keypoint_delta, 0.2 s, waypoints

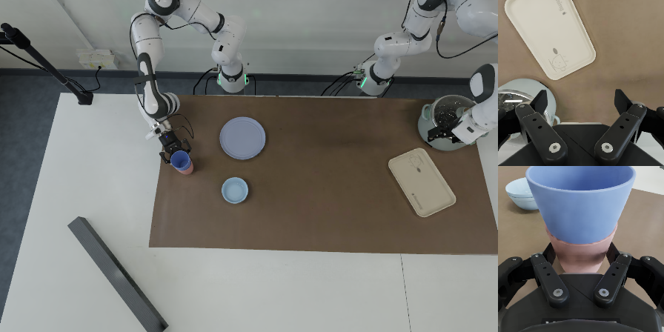R -309 1244 400, 48 42 -77, -85 1 -53, 73. L 727 979 409, 1 100 4, -100 1 7, 88. Camera 1300, 0 95 30, 100 0 0

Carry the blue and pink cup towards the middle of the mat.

R501500499465501479532499521
